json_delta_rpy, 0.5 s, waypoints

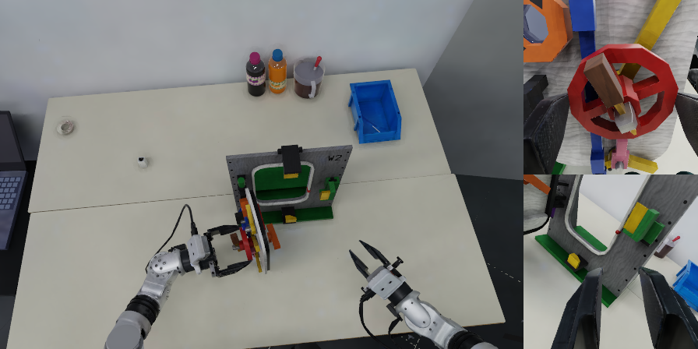R 289 -185 186, 84 53 -12, 52 -73 44, 25. L 324 64 176, 19 -98 1, -98 -19 -3, 74. Camera 79 22 1017, 44 -2 -90, -8 -100 -2

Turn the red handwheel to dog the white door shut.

{"right": {"position": {"x": -11.5, "y": -45.5, "z": -4.8}, "rotation": {"roll": 9.9, "pitch": 13.5, "yaw": -15.1}}, "left": {"position": {"x": -0.1, "y": 0.0, "z": 0.2}, "rotation": {"roll": -0.1, "pitch": -0.1, "yaw": -0.1}, "grip": 0.74}}
